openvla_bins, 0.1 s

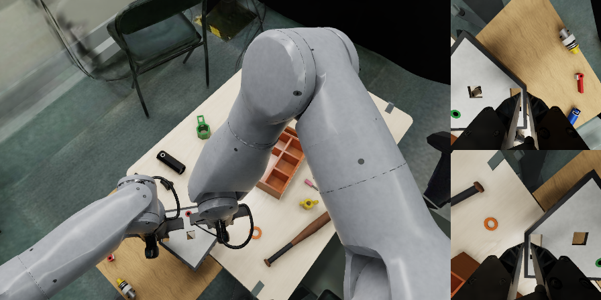R -14 197 827, 1 48 88, -99 15 -7, 10. L -171 221 811, 0 49 87, -99 14 -8, 10. Camera 902, 0 -47 -88

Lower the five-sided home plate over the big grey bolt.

131 126 129 128 128 128 0 131 126 129 128 128 128 0
